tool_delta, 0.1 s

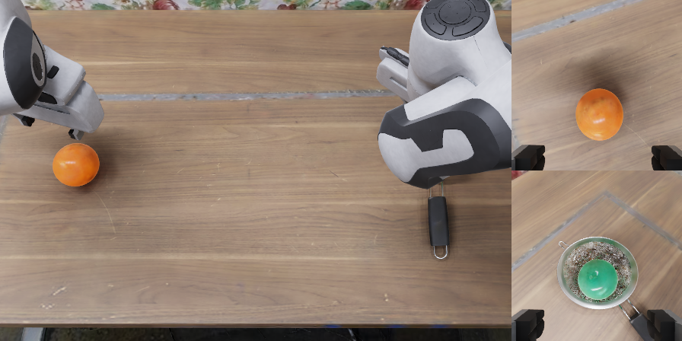R 282 624 491, 25 94 25, 70 0 -71, 76. L -329 638 486, 0 100 0, 95 0 -30, 76. Camera 796, 0 85 53, 100 0 0

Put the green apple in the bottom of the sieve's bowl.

done
